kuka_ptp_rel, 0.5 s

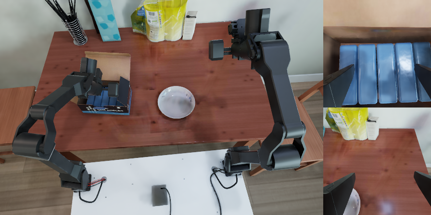R joints 0 75 90 -55 -1 0, 353 -298 333, 76 2 -65, 2 -100 -1, 86. L joints -13 95 64 -32 -2 -4, 386 221 92, 47 -7 -88, -15 -99 0, 86. Camera -146 -22 845, 48 -2 -88, -9 -100 -2

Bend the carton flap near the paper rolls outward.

L: PTP_REL {A1 -3.85, A2 0.29, A3 1.37, A4 -1.27, A5 -1.76, A6 -3.39}
